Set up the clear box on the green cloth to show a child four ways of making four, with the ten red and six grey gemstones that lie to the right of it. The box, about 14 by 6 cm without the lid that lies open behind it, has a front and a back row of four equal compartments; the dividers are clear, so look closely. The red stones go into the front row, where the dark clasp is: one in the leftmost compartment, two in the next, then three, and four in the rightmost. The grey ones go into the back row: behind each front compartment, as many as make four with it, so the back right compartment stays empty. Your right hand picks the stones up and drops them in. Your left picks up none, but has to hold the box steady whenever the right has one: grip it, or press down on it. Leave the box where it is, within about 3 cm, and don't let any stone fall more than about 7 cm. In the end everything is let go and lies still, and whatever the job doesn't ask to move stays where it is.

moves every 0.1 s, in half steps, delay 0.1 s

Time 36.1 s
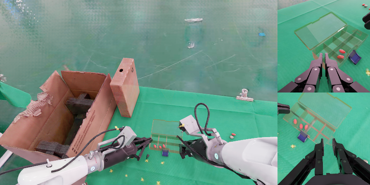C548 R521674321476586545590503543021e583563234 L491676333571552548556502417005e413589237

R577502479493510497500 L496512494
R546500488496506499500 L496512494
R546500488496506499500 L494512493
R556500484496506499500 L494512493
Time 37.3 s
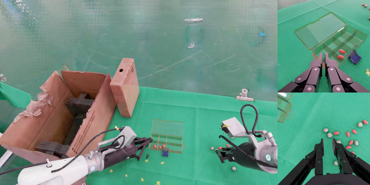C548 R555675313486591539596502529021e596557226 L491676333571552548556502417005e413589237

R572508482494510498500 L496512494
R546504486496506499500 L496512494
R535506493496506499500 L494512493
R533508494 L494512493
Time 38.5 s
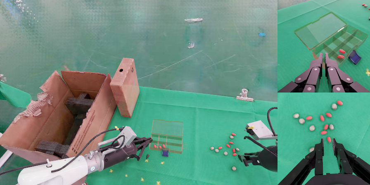C548 R576679308492594534598501520021e598556223 L491676333571552548556502417005e413589237

R509504499 L496512494
L496512494
L494512493
L494512493
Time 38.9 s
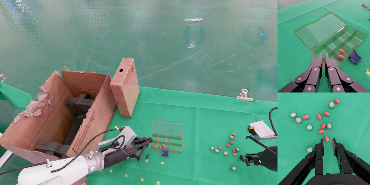C548 R576680308492594533598501519021e597557224 L491676333571552548556502417005e413589237

L496512494
L496512494
L494512493
L494512493
R498516506 L496512494
R496530511 L496512494
R494530510 L494512493
R494522510 L494512493
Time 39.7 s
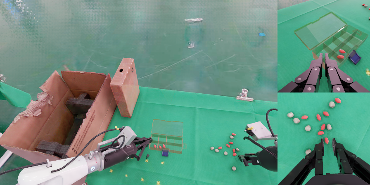C548 R576684310492594533598501520021e595559225 L491676333571552548556502417005e413589237

R497514507 L496512494
R496510505 L496512494
R497504501502500501480 L494512493
R498502499502500501480 L494512493
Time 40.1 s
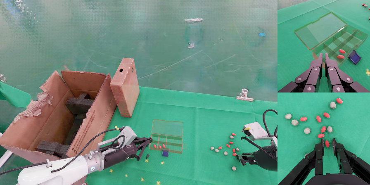C548 R575686311492594534598501519011e593560226 L491676333571552548556502417005e413589237

R503502499500500500490 L496512494
R503502499500500500492 L496512494
R500500500500500500492 L494512493
R501500498500500500492 L494512493
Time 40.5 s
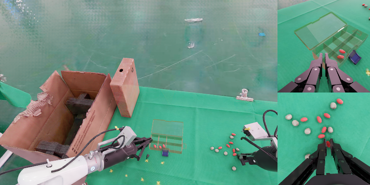C548 R576686311492594534598501519010e594560226 L491676333571552548556502417005e413589237

R493482495 L496512494
R486464492 L496512494
R487470490 L494512493
R490488487 L494512493
R491496485 L496512494
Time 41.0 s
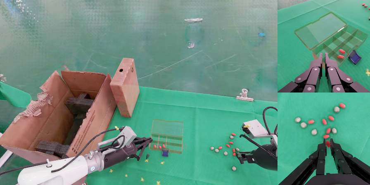C548 R572681310491593534598502519010e596558225 L491676333571552548556502417005e413589237

R491494490 L496512494
R495494491 L494512493
R495494491 L494512493
R493494491 L496512494
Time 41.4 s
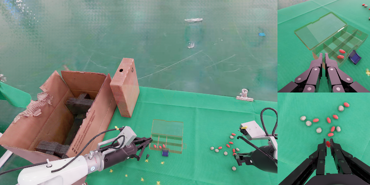C548 R569679308491593534598502519010e597557224 L491676333571552548556502417005e413589237

R494496493 L496512494
R500500496 L494512493
R504502495 L494512493
R504502495 L496512494
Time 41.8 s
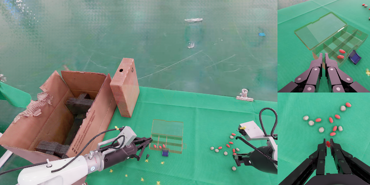C548 R568678308492594534598502519010e597557225 L491676333571552548556502417005e413589237

R504502495 L496512494
R503502497 L494512493
R503502497 L494512493
L496512494
L496512494
L494512493
R476494505503498499492 L494512493
R450486512504496500492 L496512494
R428486518507492503492 L496512494
R429490521507494503492 L494512493
R430494519507494503492 L494512493
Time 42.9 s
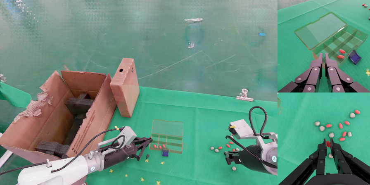C548 R557676311490592538598502521010e595558226 L491676333571552548556502417005e413589237

R450496512506494500492 L496512494
R452498511504494500492 L496512494
R439498517506494502492 L494512493
R422498518507494503492 L494512493
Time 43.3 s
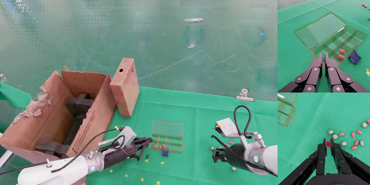C548 R544675315488590542597502525010e591561229 L491676333571552548556502417005e413589237

R450498512506496502492 L496512494
R450498512506494502492 L496512494
R441500517506496502492 L494512493
R421498520507494503492e459532510 L494512493
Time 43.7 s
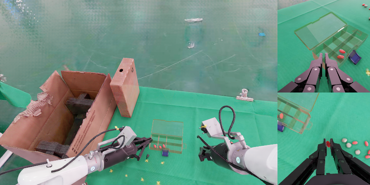C548 R534675317485588545596502528010e587564230 L491676333571552548556502417005e413589237

R449498514506496502492e473524502 L496512494
R454500512506496502492 L496512494
R441500519507496503492 L494512493
R421500520507494503492 L494512493
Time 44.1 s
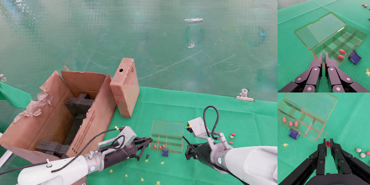C548 R523675321483586548595501531010e580568232 L491676333571552548556502417005e413589237

R449500514504496501492 L496512494
R451504515506496502492 L496512494
R443510518507496503492 L494512493
R451506510503496503492 L494512493
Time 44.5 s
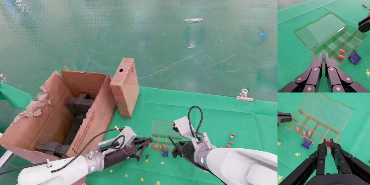C548 R512676324480584551594501534010e574571233 L491676333571552548556502417005e413589237

R469506507502496501492 L496512494
R477510508504498501492 L496512494
R477508504 L494512493
R488506502 L494512493
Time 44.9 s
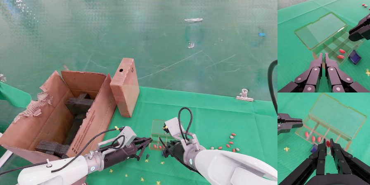C548 R507678326479583552593502536010e570573234 L491676333571552548556502417005e413589237

R495502502500500500515 L496512494
R494500500500498500515 L496512494
R496492499500498500512 L494512493
R500486500 L494512493
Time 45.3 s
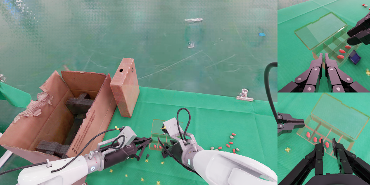C548 R506677326478583552593501537023e570573234 L491676333571552548556502417005e413589237

R529486492496506499500 L496512494
R557488486494512500500 L496512494
R549492492496508500500 L494512493
R549496492494508500500 L494512493
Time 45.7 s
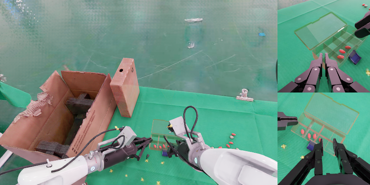C548 R515675324482585550595502531023e574571234 L491676333571552548556502417005e413589237

R555496488492510499500 L496512494
R563496489494512500500 L496512494
R562498486494512500500 L494512493
R566498486492512499500 L494512493
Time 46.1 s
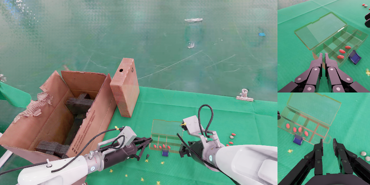C548 R528675321487587547597502524023e580568233 L491676333571552548556502417005e413589237

R561498488492512499500 L496512494
R561500488492512499500 L496512494
R566502486492512499500 L494512493
R565502489494512500500 L494512493
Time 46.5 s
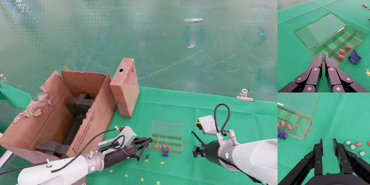C548 R540675318491590543599502517023e584565232 L491676333571552548556502417005e413589237

R563504489494512500500 L496512494
R561504488492510499500 L496512494
R558504489494510500500 L494512493
R535500495496508500500 L494512493
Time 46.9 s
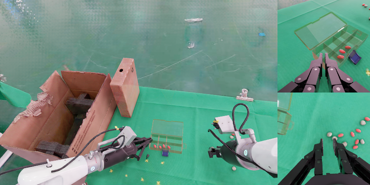C548 R552676315495592539600501509023e587563230 L491676333571552548556502417005e413589237

R526506495496506500500 L496512494
R522508498497506501500 L496512494
R522508498497506501500 L494512493
R520506499 L494512493
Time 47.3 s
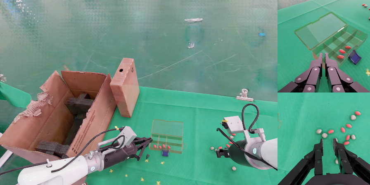C548 R558678314497593536600501505023e588562230 L491676333571552548556502417005e413589237

R515504500498504499500 L496512494
R513504501 L496512494
R509504499499502502500 L494512493
R511504500499504502500 L494512493
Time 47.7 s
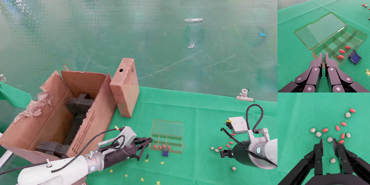C548 R562679314498593535600501503023e589562230 L491676333571552548556502417005e413589237

R513504499 L496512494
R506502500 L496512494
L494512493
L494512493
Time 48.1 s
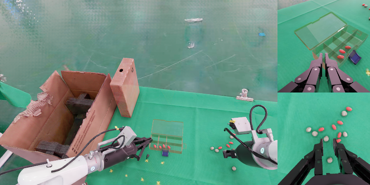C548 R563680314499594535600501502023e589562230 L491676333571552548556502417005e413589237

L496512494
L496512494
L494512493
L494512493
L496512494
L496512494
R500516504 L494512493
R500532511 L494512493
